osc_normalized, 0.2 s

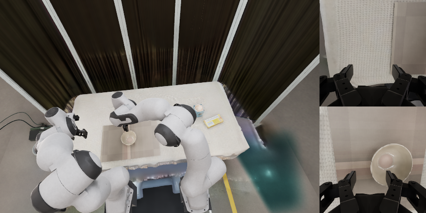R 425 194 114, -17 -1 -99, -99 -4 17, 56. L 321 489 208, 0 -1 -100, 5 -100 1, 72. Camera -156 -42 1256, 54 -1 -84, -7 -100 -3

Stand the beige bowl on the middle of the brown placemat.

[0.039, 0.004, 0.228, -0.002, 0.004, -0.003, -1.00, 0.000, 0.000, 0.000, 0.000, 0.000, 0.000, -0.70]
